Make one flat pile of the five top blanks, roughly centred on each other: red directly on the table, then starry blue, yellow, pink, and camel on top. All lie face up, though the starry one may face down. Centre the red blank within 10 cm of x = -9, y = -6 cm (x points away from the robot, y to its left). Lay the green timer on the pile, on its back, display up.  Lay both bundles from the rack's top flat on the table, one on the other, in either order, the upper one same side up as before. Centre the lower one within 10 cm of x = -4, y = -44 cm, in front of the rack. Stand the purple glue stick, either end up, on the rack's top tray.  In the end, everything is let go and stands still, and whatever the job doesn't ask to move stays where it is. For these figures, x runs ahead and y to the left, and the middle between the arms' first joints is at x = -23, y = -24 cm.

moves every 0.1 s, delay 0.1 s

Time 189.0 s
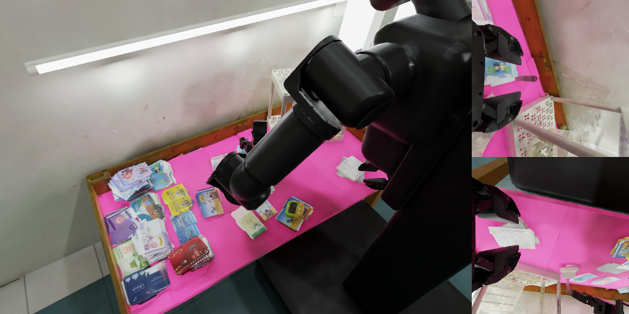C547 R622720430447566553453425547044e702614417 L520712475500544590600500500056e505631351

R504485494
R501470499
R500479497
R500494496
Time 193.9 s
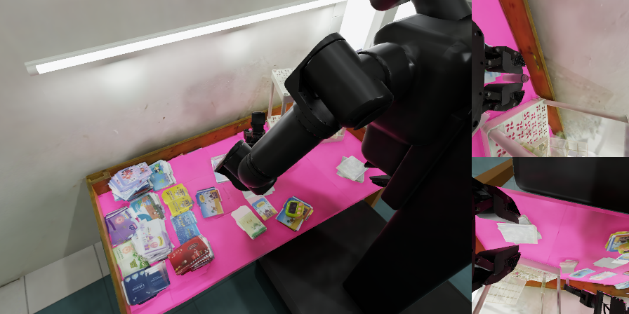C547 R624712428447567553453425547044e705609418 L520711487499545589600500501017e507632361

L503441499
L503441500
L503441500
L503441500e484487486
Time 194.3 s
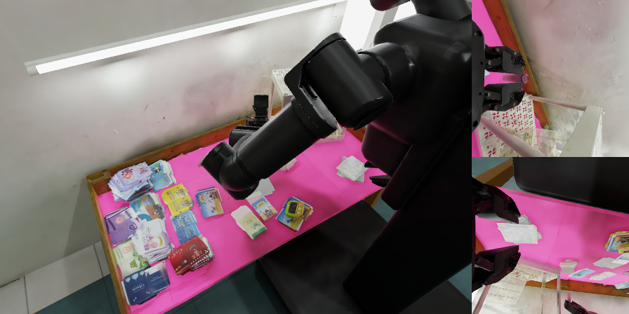C547 R624712428447567553453425547044e705609418 L521691486500545589600500501017e498626354

L502441500e487488488
L502442499
L502442498
L502440499
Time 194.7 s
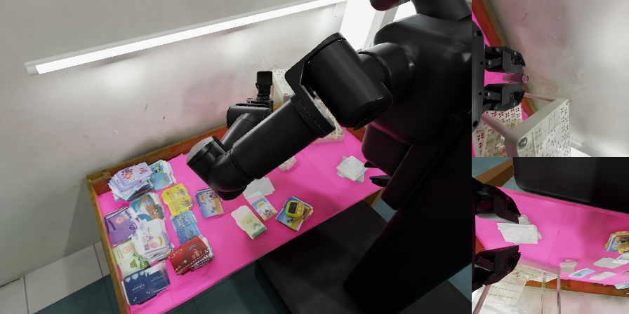C547 R624712428447567553453425547044e705609418 L522665485500545589600500500017e491619351

L503441500
L504442501
L512451503e499499511
L518460505e505506516
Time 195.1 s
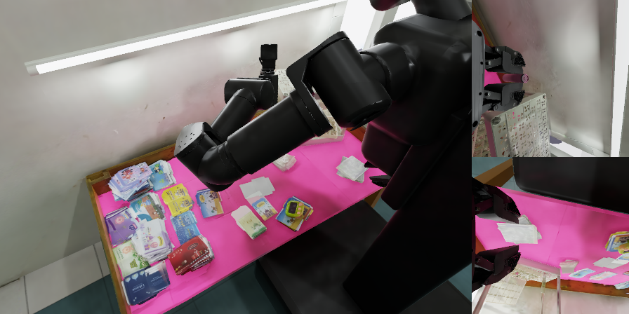C547 R624712428447567553453425547044e705609418 L524644485499545589600501501017e487616354

L530475506
L534484509
L530492507
L530497507
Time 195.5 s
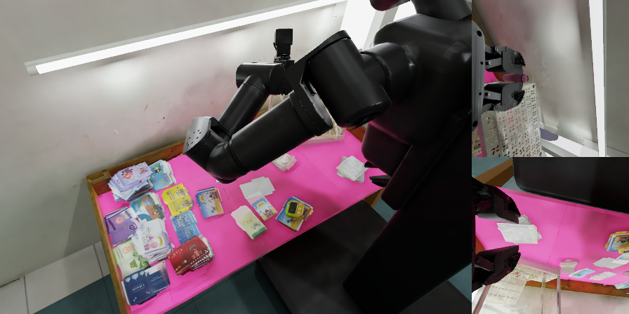C547 R624712428447567553453425547044e705609418 L536637487500544590600500501017e492620361

L533501508
L538503509
L523502506
L522502505e518511511
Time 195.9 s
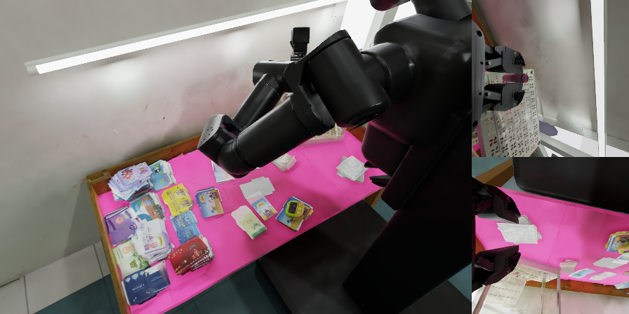C547 R624712428447567553453425547044e705609418 L547638490500544590600500500017e498624368

L524502507e522512514
L529502506
L522502505
L516502504
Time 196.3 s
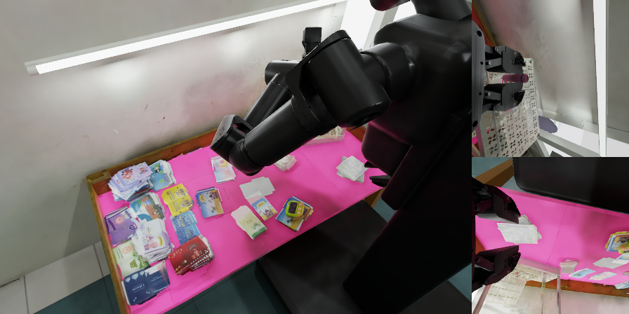C547 R624712428447567553453425547044e705609418 L556639492500544590600500500017e504627372

L510505503
L506508502
L506508501
L505507501
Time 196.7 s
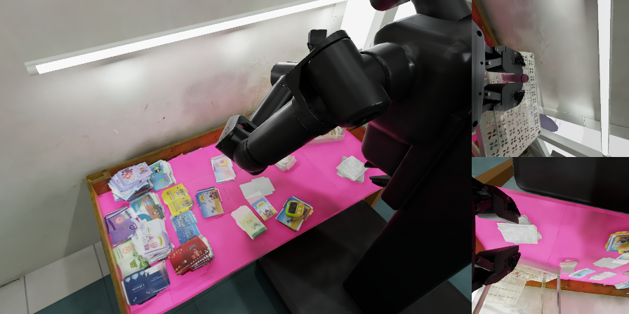C547 R624712428447567553453425547044e705609418 L560641493500544590600500500017e507629374

L505506501
L505506501
L505506501
L504505501
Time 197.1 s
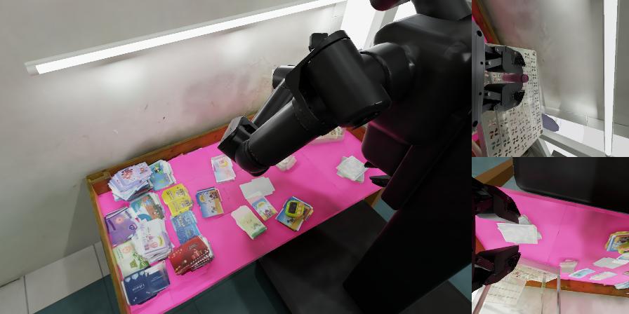C547 R624712428447567553453425547044e705609418 L561644493500544590600500500017e508629374

L503502500
L502500500
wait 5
L501501500
L501502500
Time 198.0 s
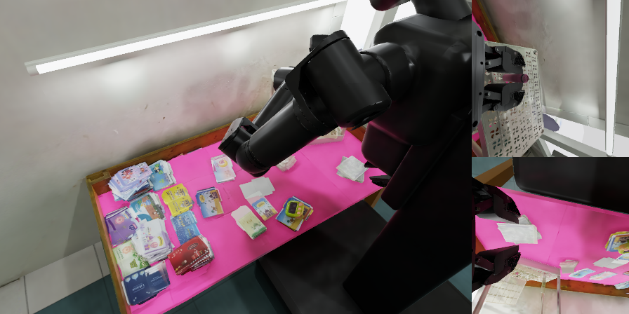C547 R624712428447567553453425547044e705609418 L562645493500544590600500500017e509630373

L500503500
L500503501
L499503500
L499502500
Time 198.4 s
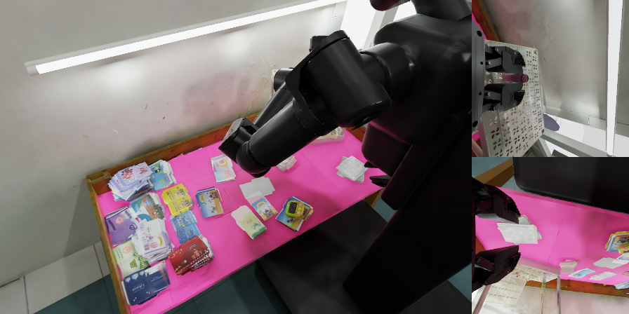C547 R624712428447567553453425547044e705609418 L562646494500544590600500500017e509630373

L499502500
L499503500
L499503500
L499503500
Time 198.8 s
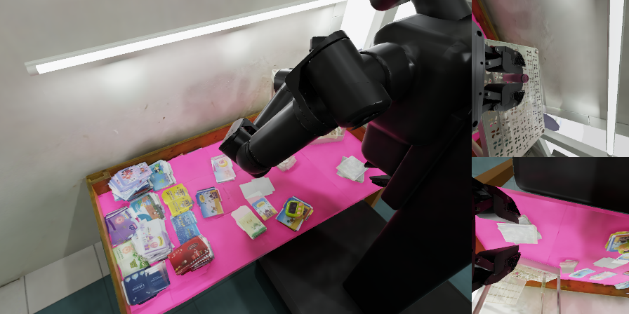C547 R624712428447567553453425547044e705609418 L562646494500544590600500500017e509630373

L499504500
L499505499
L500500500
hold
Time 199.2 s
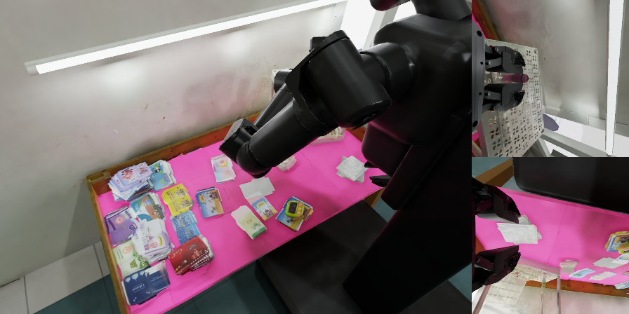C547 R624712428447567553453425547044e705609418 L562646494500544590600500500017e509630373

hold
hold
hold
L500500500501500500539
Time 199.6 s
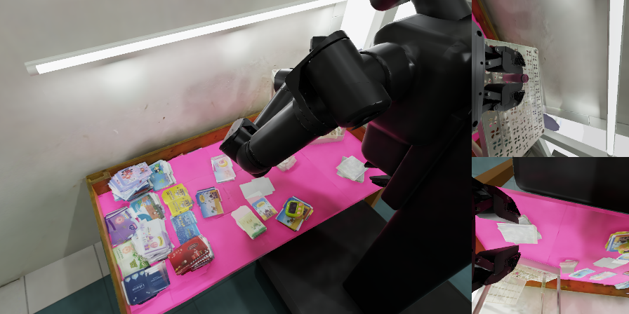C547 R624712428447567553453425547044e705609418 L562646494500544590600500500017e509630373

L500500500501500500539
L499501499500500500531
L499501500500500500513
hold
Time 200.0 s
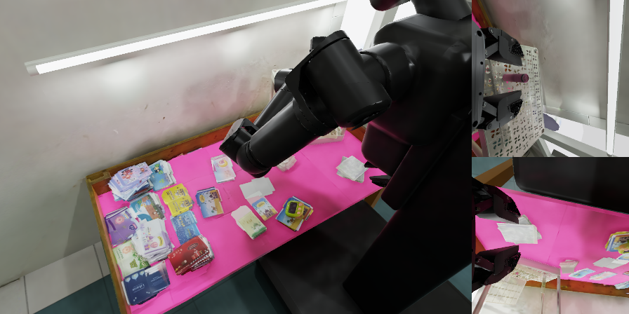C547 R624712428447567553453425547044e705609418 L562646494500544590600500500054e509630373

hold
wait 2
L500495489
L500489478
L501482470
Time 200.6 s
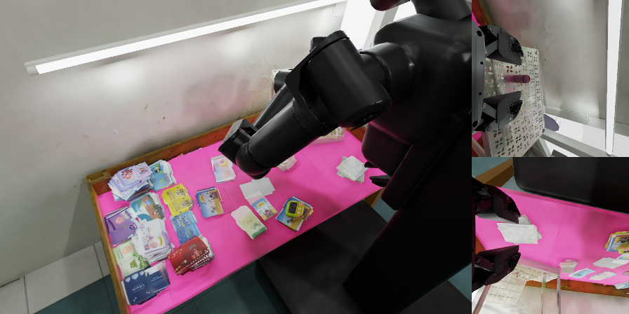C547 R624712428447567553453425547044e705609418 L562645491500543590600500500055e508630371

L501478467
L501473465
L501471464
L501482479
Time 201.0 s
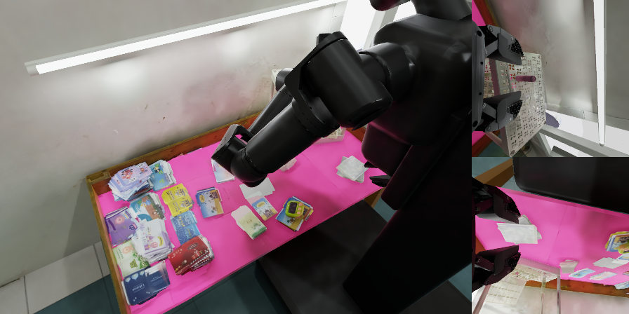C547 R624712428447567553453425547044e705609418 L562636477500544590600500500055e505630365

L501494494e503503495
Le504503498
L501498500
L501498500
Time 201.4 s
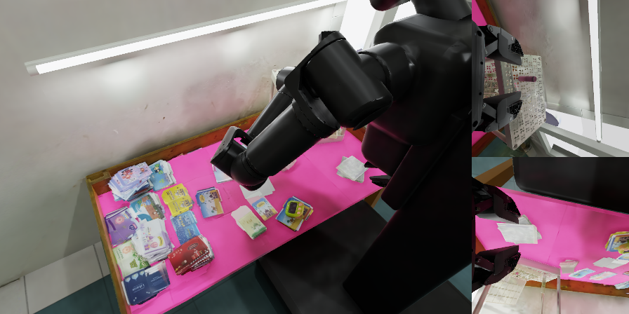C547 R624712428447567553453425547044e705609418 L562633474500544590600500500055e505630363

L501498500
hold
hold
hold
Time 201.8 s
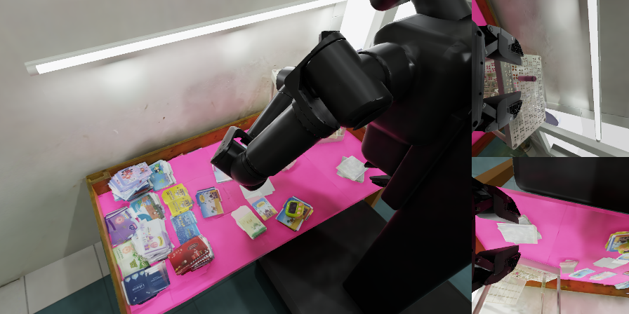C547 R624712428447567553453425547044e705609418 L562633474500543590600500500055e505630363

hold
hold
hold
hold
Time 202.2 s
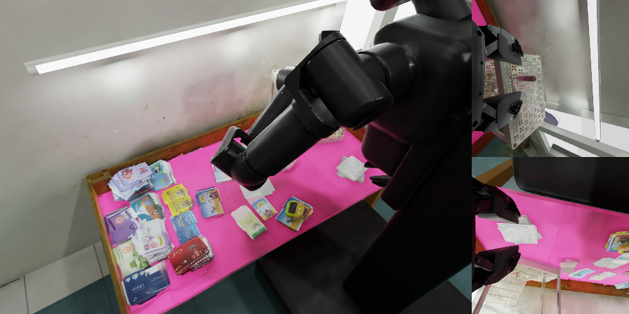C547 R624712428447567553453425547044e705609418 L562633474500543590600500500055e505630363

hold
hold
hold
hold
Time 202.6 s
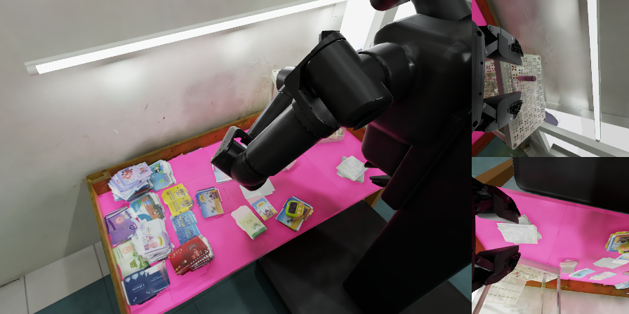C547 R624712428447567553453425547044e705609418 L562633474500543590600500500055e505630363

done
